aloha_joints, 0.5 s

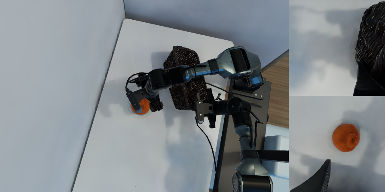R joints 27 118 -107 -1 72 -18, 418 -99 154, 16 7 -98, 69 -72 7, 100. L joints -79 123 -96 29 65 -112, 185 -116 100, 44 -2 -90, 33 -93 18, 13. Camera 368 105 1066, 6 -22 -97, -97 -25 -1
[-1.386, 2.142, -1.671, 0.512, 1.138, -1.951, 0.13, 0.464, 2.060, -1.866, -0.014, 1.256, -0.307, 1.00]

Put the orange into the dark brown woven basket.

[-1.385, 2.144, -1.676, 0.512, 1.156, -1.950, 0.00, 0.467, 2.061, -1.866, -0.014, 1.257, -0.307, 1.00]
